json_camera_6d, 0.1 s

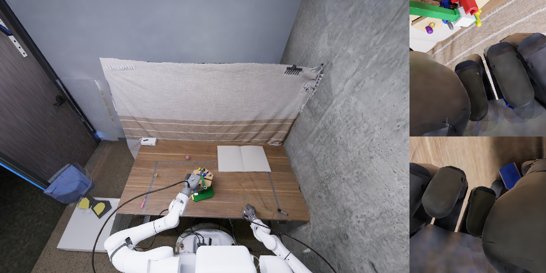R 336 583 1243, 37 48 79, 34 72 -60, 32, tips -14 -147 236, -12 -183 236, 4 -138 136, 28 -137 128, 36 -151 114. L -27 306 1142, 20 31 93, -4 -94 33, 91, tips -68 119 222, -69 224 220, -24 140 124, -1 144 121, 16 150 113. Camera 1317, 1 -67 -74
{"right": {"position": [0.336, 0.583, 1.243], "rotation": [0.863, -0.495, -0.106, 0.342, 0.725, -0.598], "gripper": 0.032, "thumb": [-0.014, -0.147, 0.236], "index": [-0.012, -0.183, 0.236], "middle": [0.004, -0.138, 0.136], "ring": [0.028, -0.137, 0.128], "little": [0.036, -0.151, 0.114]}, "left": {"position": [-0.027, 0.306, 1.142], "rotation": [-0.978, 0.103, 0.180, -0.040, -0.944, 0.328], "gripper": 0.091, "thumb": [-0.068, 0.119, 0.222], "index": [-0.069, 0.224, 0.220], "middle": [-0.024, 0.140, 0.124], "ring": [-0.001, 0.144, 0.121], "little": [0.016, 0.150, 0.113]}}

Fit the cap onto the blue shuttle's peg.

{"right": {"position": [0.335, 0.583, 1.243], "rotation": [0.863, -0.494, -0.104, 0.343, 0.725, -0.597], "gripper": 0.030, "thumb": [-0.014, -0.147, 0.236], "index": [-0.012, -0.183, 0.236], "middle": [0.004, -0.138, 0.136], "ring": [0.028, -0.137, 0.128], "little": [0.036, -0.151, 0.114]}, "left": {"position": [-0.027, 0.306, 1.142], "rotation": [-0.978, 0.104, 0.179, -0.040, -0.944, 0.328], "gripper": 0.094, "thumb": [-0.068, 0.119, 0.222], "index": [-0.069, 0.223, 0.220], "middle": [-0.024, 0.140, 0.124], "ring": [-0.001, 0.144, 0.121], "little": [0.016, 0.150, 0.113]}}
